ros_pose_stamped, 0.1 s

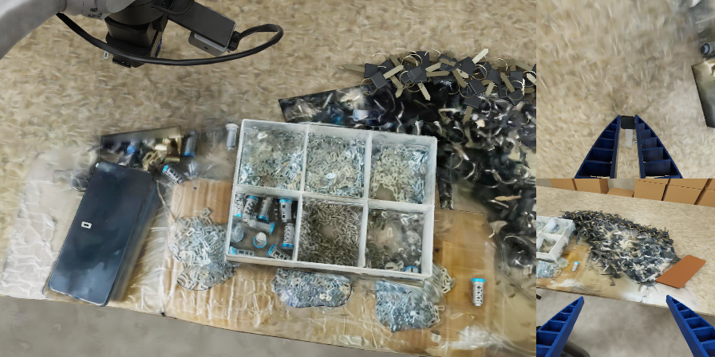R 242 -412 188, 75 31 -59, 40 -91 3, 102. L 489 301 36, 1 0 -100, -100 -7 -1, 17. Camera 146 59 875, 27 5 -96, 34 -94 5
right_pose: {position: {x: 0.2424, y: -0.4116, z: 0.1876}, orientation: {x: -0.870, y: -0.191, z: -0.447, w: 0.081}}
right_gripper: {position: 0.1022}
left_pose: {position: {x: 0.4887, y: 0.3013, z: 0.0356}, orientation: {x: -0.732, y: 0.682, z: -0.002, w: 0.005}}
left_gripper: {position: 0.0174}

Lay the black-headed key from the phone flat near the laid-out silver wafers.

left_pose: {position: {x: 0.5026, y: 0.2980, z: 0.0294}, orientation: {x: -0.760, y: 0.649, z: 0.001, w: 0.002}}
left_gripper: {position: 0.0000}
